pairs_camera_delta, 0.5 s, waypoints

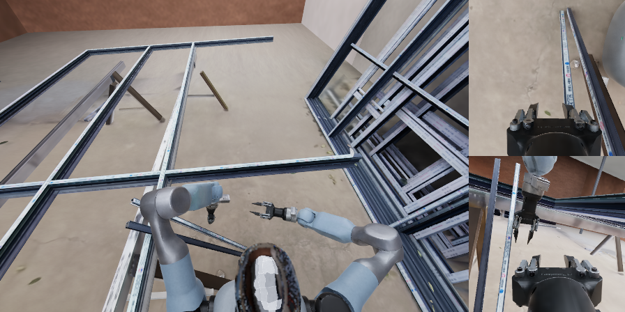R 103 298 1111, -95 -11 28, 24 -84 48, 47. L -143 370 1129, -14 68 72, 14 73 -66, 47. Camera 1669, -2 -70 -71

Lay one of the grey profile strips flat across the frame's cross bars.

R: position x=-82 y=+42 z=+4 rotation rx=-1.1 ry=-4.1 rz=+1.7 grip=-1 | L: position x=+28 y=+79 z=+22 rotation rx=-1.9 ry=-0.4 rz=+3.2 grip=-1
